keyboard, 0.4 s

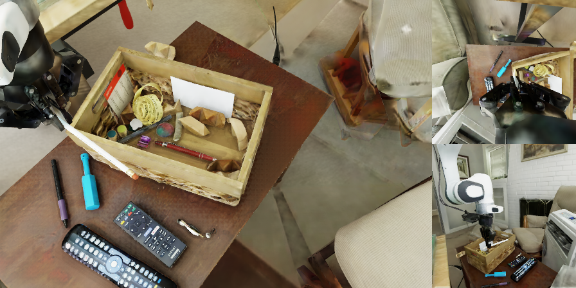R -226 367 227, -8 100 -3, 58 7 81, 6. Camera 545, -1 89 45, 100 1 0

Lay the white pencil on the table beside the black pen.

> a76 f62 s41 e15 l2 x6
